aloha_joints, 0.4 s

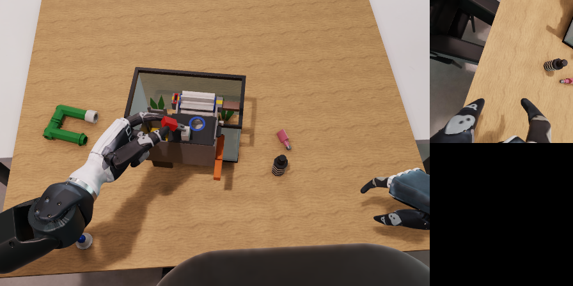R joints -10 -75 7 -39 7 24 33, 323 -259 190, 4 41 -91, 93 31 18, 44, tips 11 89 175, 12 147 182, -3 97 122, -22 100 124, -41 101 123. L joints -50 58 -51 -33 -89 13 43, 449 99 298, 26 -96 6, 93 23 -28, 16, tips -10 99 174, -10 137 185, 4 98 123, 23 100 124, 41 103 123. Camera 109 34 886, 45 -2 -89, -5 -100 0
[-0.876, 1.020, -0.893, -0.574, -1.554, 0.233, 0.756, 0.17, -0.010, 0.099, 0.174, -0.010, 0.137, 0.185, 0.004, 0.098, 0.123, 0.023, 0.100, 0.124, 0.041, 0.103, 0.123, -0.182, -1.313, 0.114, -0.684, 0.127, 0.418, 0.570, 0.45, 0.011, 0.089, 0.175, 0.012, 0.147, 0.182, -0.003, 0.097, 0.122, -0.022, 0.100, 0.124, -0.041, 0.101, 0.123]

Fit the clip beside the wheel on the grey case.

[-1.181, 1.091, -1.062, -0.387, -1.499, 0.398, 0.489, 0.00, -0.010, 0.099, 0.174, -0.010, 0.136, 0.185, 0.004, 0.098, 0.123, 0.023, 0.100, 0.124, 0.041, 0.103, 0.123, -0.182, -1.334, 0.132, -0.688, 0.143, 0.419, 0.539, 0.51, 0.011, 0.089, 0.175, 0.012, 0.147, 0.182, -0.003, 0.097, 0.122, -0.022, 0.100, 0.124, -0.041, 0.101, 0.123]
